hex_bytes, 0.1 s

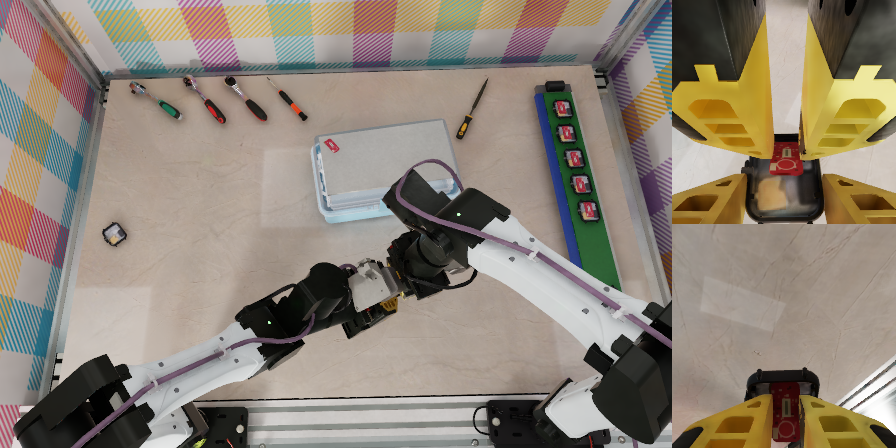R 93 775 195, -27 96 -11, 40 0 -92, 13. L 67 787 184, 78 52 35, 41 0 -91, 37. Camera 902, -2 93 36, 100 2 0

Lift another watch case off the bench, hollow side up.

8058027F9800800800FFF7F07FF80981C7E67F8FFF
